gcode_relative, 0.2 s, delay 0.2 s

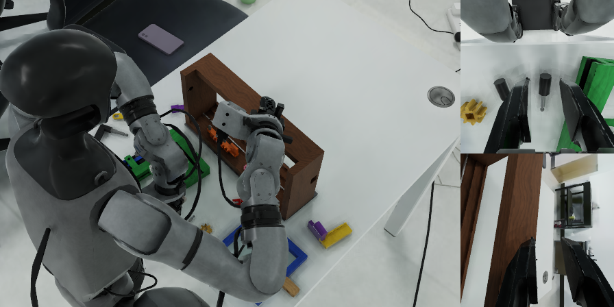R 348 -69 214, 68 59 -43, 50 5 87, 24. L 128 -16 15, -15 1 -99, 4 100 0, 27. Camera -168 -475 1054, 40 38 -84, 69 -72 0

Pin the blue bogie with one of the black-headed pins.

T1 G91 G1 X0.0 Y0.0 Z0.0 A0.0 B0.0 C0.0 S24.0
T2 G91 G1 X0.1 Y-0.1 Z-0.2 A-0.1 B0.0 C-0.1 S0.0
